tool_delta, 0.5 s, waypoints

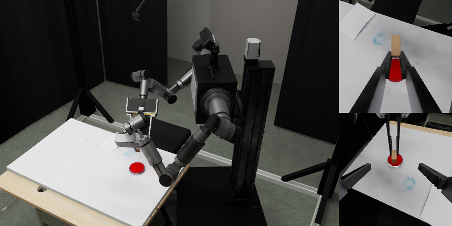R -151 1135 1486, -8 68 -73, -99 1 13, 92. L -158 1183 1404, 6 84 54, 99 0 -11, 14. Base. Head 0 45. Camera 1286, 0 56 83, 100 0 0

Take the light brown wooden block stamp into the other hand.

R502503506500500500460 L506502499500500500498 B500500500 E500500
